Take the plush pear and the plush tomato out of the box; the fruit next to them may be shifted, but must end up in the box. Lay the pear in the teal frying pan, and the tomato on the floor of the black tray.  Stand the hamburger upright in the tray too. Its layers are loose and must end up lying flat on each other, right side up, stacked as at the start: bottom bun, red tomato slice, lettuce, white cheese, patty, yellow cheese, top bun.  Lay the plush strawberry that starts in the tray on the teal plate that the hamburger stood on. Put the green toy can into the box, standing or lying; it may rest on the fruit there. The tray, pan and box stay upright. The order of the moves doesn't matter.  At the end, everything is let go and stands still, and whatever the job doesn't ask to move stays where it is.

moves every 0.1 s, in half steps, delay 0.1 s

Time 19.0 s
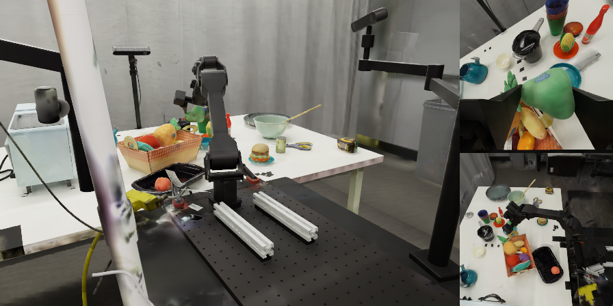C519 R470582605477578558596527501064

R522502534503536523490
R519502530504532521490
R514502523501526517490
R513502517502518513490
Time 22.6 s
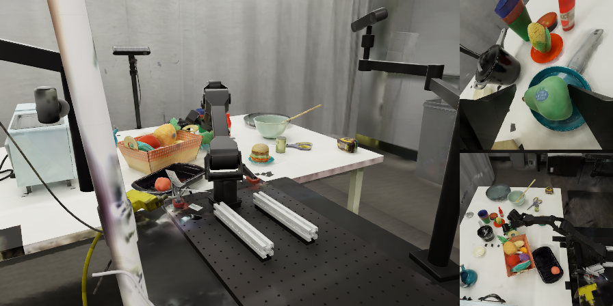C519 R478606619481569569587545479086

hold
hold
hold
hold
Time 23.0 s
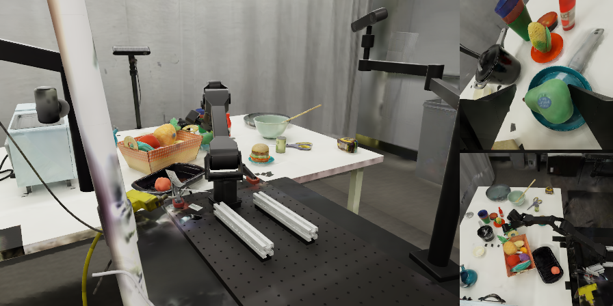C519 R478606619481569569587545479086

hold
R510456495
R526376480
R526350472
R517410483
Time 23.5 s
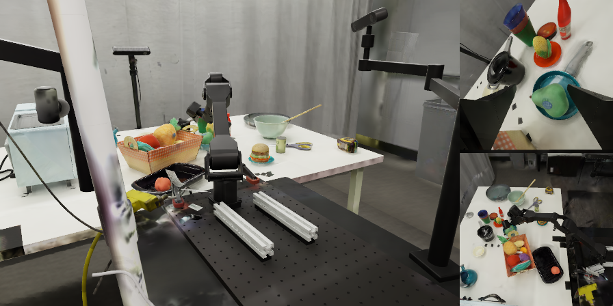C519 R481592617481570569586545478086

R501480494
R498508499
R497504501
hold
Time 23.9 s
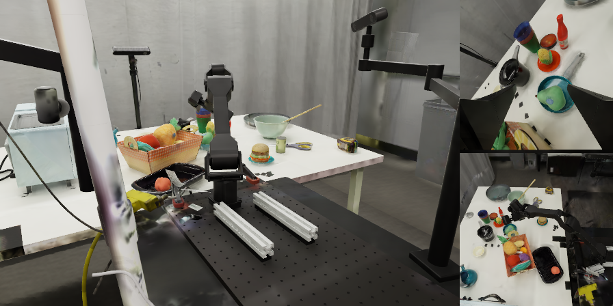C519 R482586616481569569586545478086

hold
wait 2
R505504499499498497500
R519506492498496492500
R537512485493494484500
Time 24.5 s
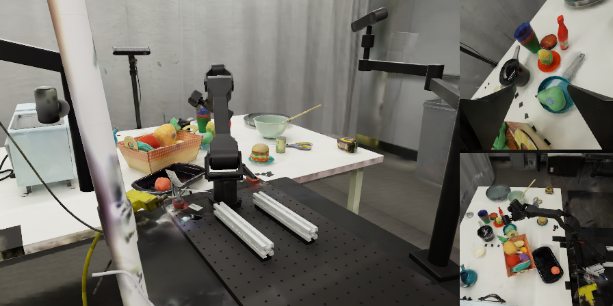C519 R483586616481570569587544479086

R557520476489492479500
R572522466486488473500
R584526457484484469500
R589528449479480469500
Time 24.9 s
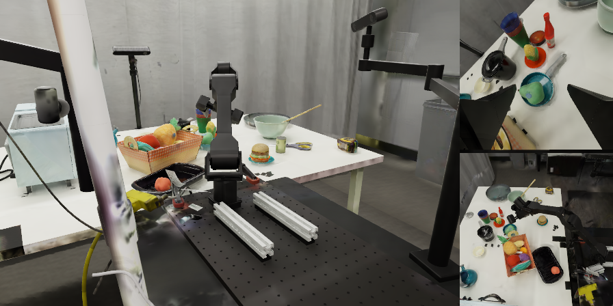C519 R494590610487577562594529483086

R593526439476476469500
R591526431476472469500
R589522425475470471500
R585520420473470475500
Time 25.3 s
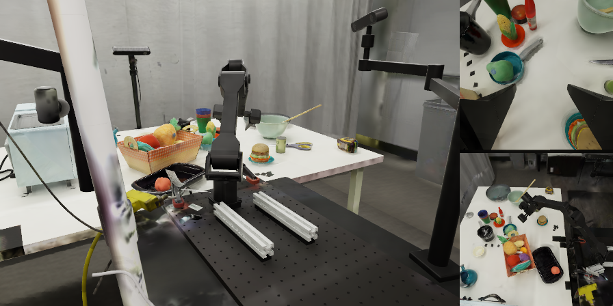C519 R512595598494588547600507498086

R577518418473470479500
R569512420474472485500
R557510425477472488500
R547508433479474492500
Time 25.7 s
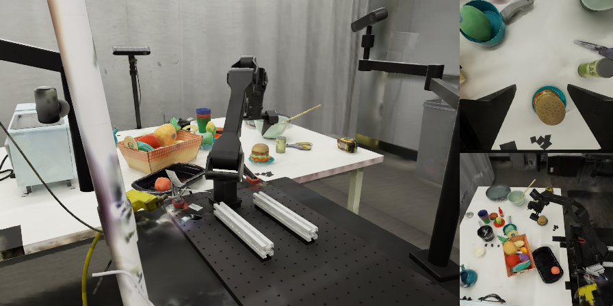C519 R527598581498595530598496519086

R537504443484478495500
R524502456488484497500
R514500476494492499500
R505502491
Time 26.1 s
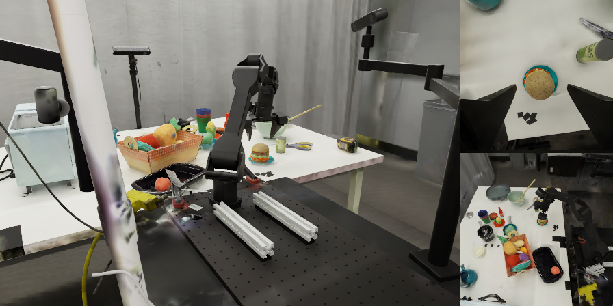C519 R534599571497598520594496533086

hold
hold
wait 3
R500508500500494500500
R498526503498480499500
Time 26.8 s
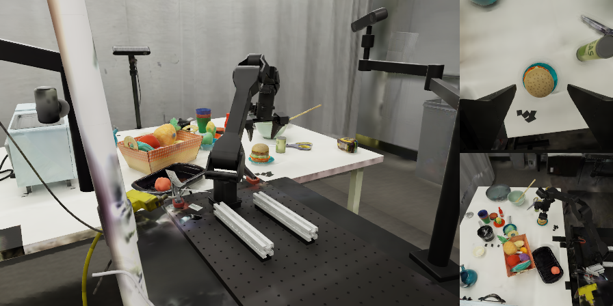C519 R534599570497598519594497534086

R498552503498466499500
R499570502498456499500
R496574500498454499500
R497564498500460500500
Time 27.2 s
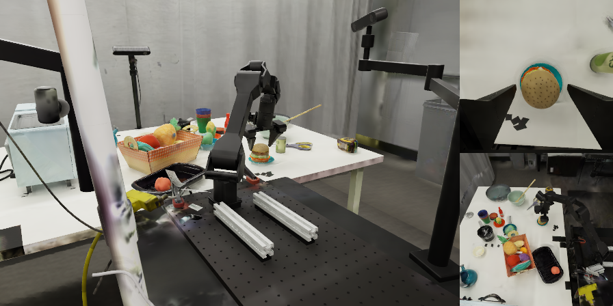C519 R534609570492598517583497555086

R498542499500472500500
R497516501500488500500
hold
hold
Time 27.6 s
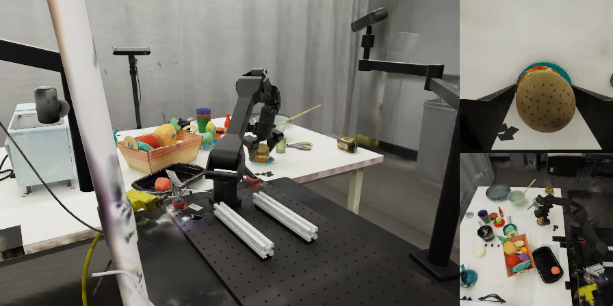C519 R533617570489598515573498568086

hold
hold
R503498499500500500494
R502500501500500500494
R501500498500500500488
